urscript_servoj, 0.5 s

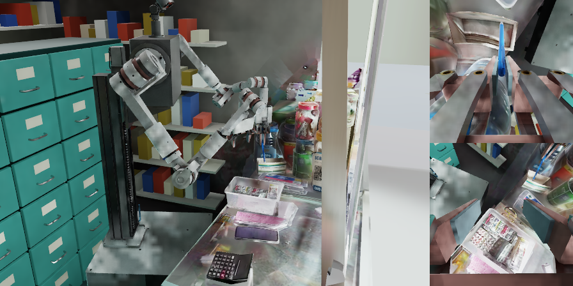R joints 127 -77 -91 -103 65 125 -73, 424 -172 278, -2 62 -79, 93 31 21, 59. L joints -127 -79 149 -99 -39 106 12, 545 180 154, 1 -2 -100, -97 -22 0, 9. Torso joints 601. Base. Camera 387 -1648 811, -5 94 -34, 100 5 0
servoj([2.2104, -1.3499, -1.5828, -1.8045, 1.1369, 2.1841, -1.2724]) # right
rq_move(64) # right
servoj([-2.2245, -1.3835, 2.6065, -1.7279, -0.6801, 1.8571, 0.2104]) # left
rq_move(226) # left
set_torso([0.601])
set_base([0.000, 0.000, 0.0000])

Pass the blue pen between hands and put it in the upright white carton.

rq_move(59) # right
servoj([-2.1939, -1.3943, 2.5819, -1.7116, -0.6409, 1.8580, 0.3508]) # left
rq_move(251) # left
set_base([0.000, 0.000, 0.0003])
